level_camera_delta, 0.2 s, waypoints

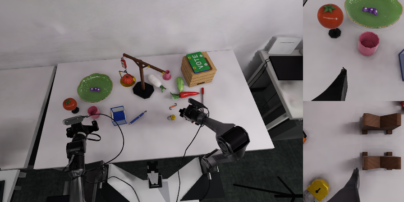R 216 970 423, 20 94 29, 84 -1 -54, 72. L -367 830 330, -23 66 72, 96 2 29, 95. Camera 1034, -2 87 49, 100 3 0

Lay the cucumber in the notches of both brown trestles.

R498495501501498501499 L500499500500500500501
